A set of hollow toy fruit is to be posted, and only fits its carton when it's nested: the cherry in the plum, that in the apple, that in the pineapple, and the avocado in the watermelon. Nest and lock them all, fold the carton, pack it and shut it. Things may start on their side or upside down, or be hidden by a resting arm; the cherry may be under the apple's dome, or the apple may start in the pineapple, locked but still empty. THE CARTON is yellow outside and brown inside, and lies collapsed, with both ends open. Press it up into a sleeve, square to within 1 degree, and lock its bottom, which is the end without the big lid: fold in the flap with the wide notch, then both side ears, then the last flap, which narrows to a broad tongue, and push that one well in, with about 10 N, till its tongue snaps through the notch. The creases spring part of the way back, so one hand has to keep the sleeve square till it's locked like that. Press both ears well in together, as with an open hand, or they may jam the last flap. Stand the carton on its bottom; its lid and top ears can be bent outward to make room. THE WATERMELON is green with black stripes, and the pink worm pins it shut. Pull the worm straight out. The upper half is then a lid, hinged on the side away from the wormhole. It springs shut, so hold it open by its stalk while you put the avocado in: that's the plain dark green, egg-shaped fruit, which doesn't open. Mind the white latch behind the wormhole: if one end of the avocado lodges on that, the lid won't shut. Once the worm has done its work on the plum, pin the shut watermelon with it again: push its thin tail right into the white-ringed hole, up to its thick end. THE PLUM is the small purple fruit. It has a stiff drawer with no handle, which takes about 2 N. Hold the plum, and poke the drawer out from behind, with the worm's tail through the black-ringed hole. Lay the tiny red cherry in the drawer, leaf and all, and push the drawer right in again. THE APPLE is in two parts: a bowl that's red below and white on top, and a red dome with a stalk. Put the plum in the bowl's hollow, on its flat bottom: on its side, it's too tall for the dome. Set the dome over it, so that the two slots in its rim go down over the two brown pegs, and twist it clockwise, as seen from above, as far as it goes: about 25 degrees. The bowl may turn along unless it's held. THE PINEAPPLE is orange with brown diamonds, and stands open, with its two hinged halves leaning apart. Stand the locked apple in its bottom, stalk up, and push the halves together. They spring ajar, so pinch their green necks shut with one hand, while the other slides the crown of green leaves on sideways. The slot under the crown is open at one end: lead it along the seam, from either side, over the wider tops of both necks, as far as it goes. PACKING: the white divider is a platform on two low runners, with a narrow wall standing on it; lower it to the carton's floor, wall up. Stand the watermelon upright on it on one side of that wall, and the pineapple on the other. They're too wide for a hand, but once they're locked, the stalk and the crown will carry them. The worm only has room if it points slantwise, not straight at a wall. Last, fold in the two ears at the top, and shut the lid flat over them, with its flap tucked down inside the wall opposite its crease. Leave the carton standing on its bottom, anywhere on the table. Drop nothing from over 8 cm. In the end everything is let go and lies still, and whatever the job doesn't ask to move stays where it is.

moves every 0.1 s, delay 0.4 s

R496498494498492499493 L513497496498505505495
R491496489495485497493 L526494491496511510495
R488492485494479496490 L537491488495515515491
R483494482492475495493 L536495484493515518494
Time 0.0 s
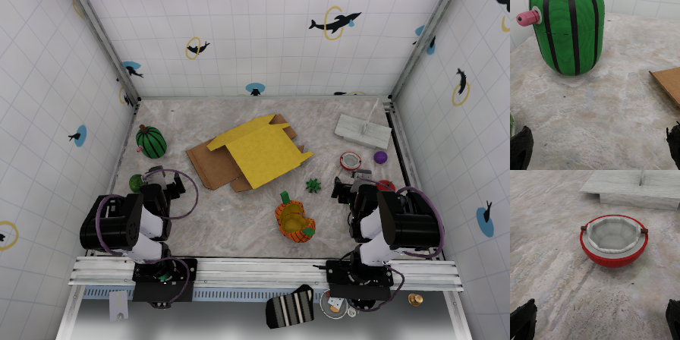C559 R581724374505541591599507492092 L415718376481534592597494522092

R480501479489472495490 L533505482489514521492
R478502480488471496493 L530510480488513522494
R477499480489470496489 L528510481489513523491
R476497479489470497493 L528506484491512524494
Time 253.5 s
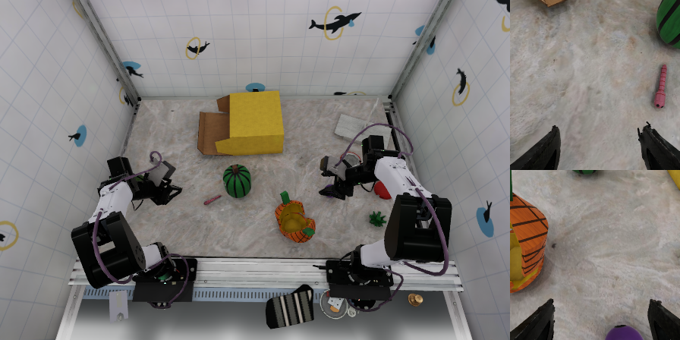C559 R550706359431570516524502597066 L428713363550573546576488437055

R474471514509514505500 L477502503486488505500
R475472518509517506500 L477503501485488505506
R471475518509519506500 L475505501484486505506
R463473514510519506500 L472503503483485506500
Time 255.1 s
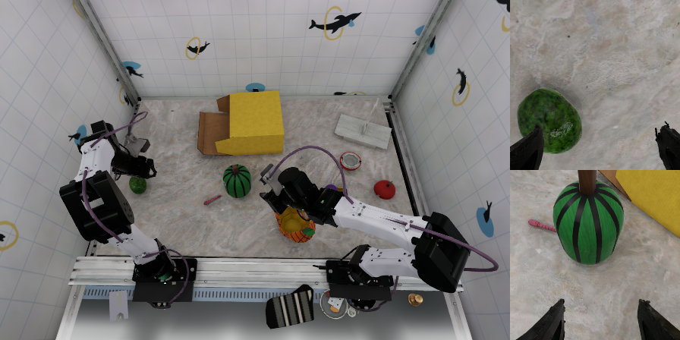C559 R505700352445564553567495574052 L400710375515597521597490479079

R477459517512514516500 L480506495488490505500
R479461515511512515500 L482506495488491505500
R481462515510511515500 L484506494489491504500
R481463514510510515500 L485506494489492504500
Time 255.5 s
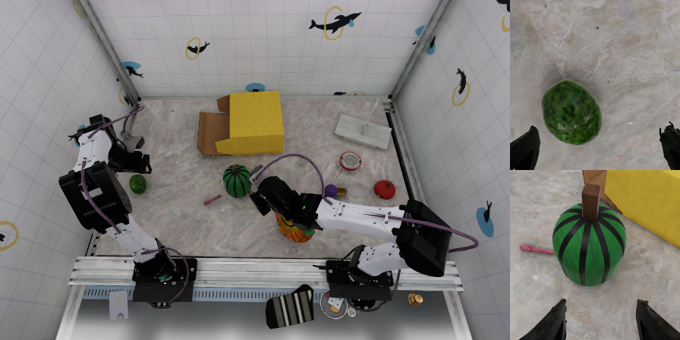C559 R497699354452559565577493564048 L395710376508599513599493489084

R480463513509509515500 L485506494490492504500
R480464511509508514500 L485506494490492504500
R483464511509507514500 L487506493491493504500
R486465511508506513500 L490506493492494503500
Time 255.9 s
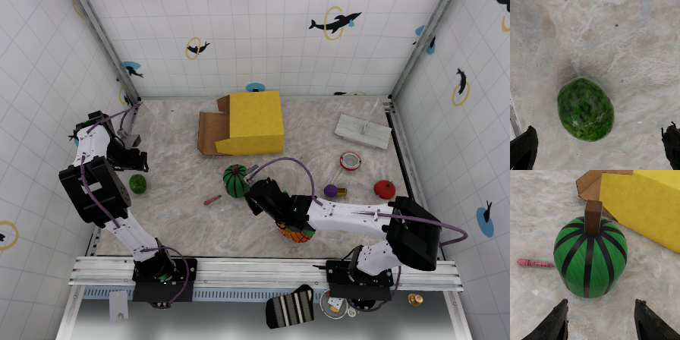C559 R493698355455556570581493558047 L391710377505600508600495494085

R488466512508506513500 L492506493493495502500
R488466511508505513500 L492506494493496502500
R488467511508505512500 L492506494494496502500
R488467511508505512500 L492506494494496502500
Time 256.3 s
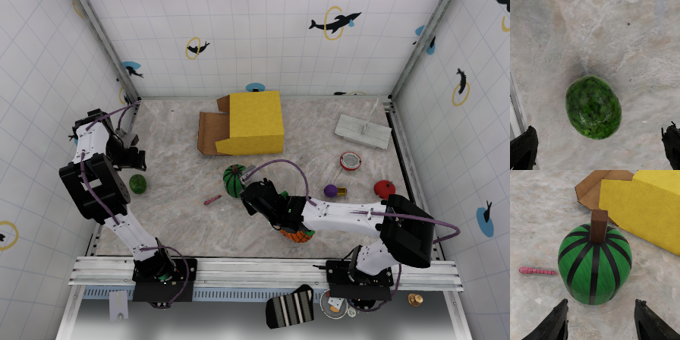C559 R491697355457555572583493555047 L389710378503600505600497498085

R489470509507504512500 L494505494495497502500
R492478506505502509500 L496503496497498502500
R495487503503501506500 L498501498
R497492502502500504500
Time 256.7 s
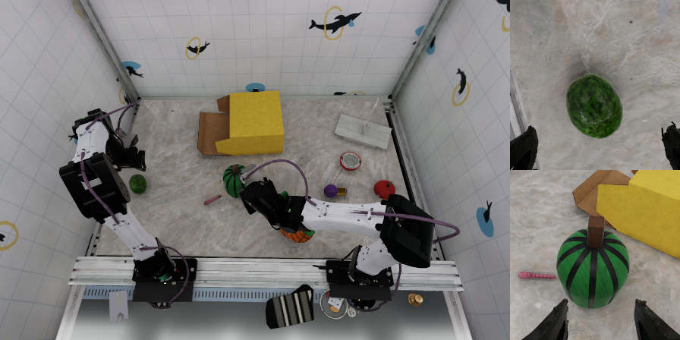C559 R491696355457553573584493554047 L389710378503600504600497499085

R497495501
R498498500
hold
hold
